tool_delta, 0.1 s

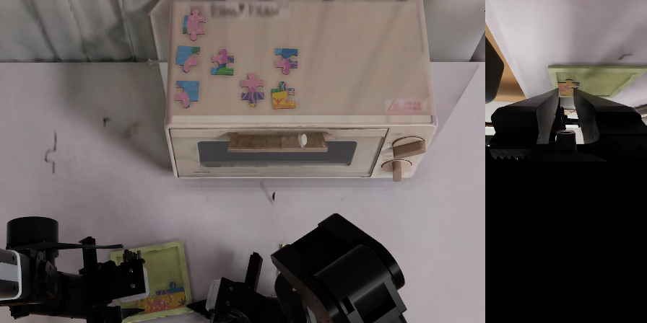R -66 1100 263, -92 34 20, -21 0 -98, 0. L -152 1087 266, 63 77 10, -16 1 99, 19. Camera 1112, 0 91 41, 100 0 0

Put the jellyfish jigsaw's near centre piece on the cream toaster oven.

R500500500500500500500 L505501506500500501501
